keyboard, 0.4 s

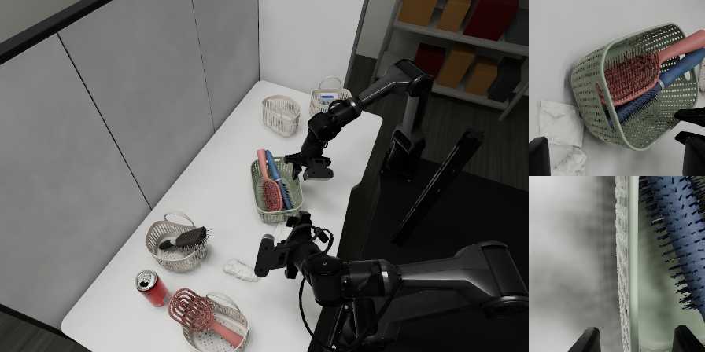R 114 785 610, -24 97 -4, -96 -24 -14, 31. L 49 655 343, -28 62 74, 21 -71 67, 60. Camera 897, 0 79 61, 100 0 0

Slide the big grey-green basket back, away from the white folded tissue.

R> a2 f10 w1 i1 x10
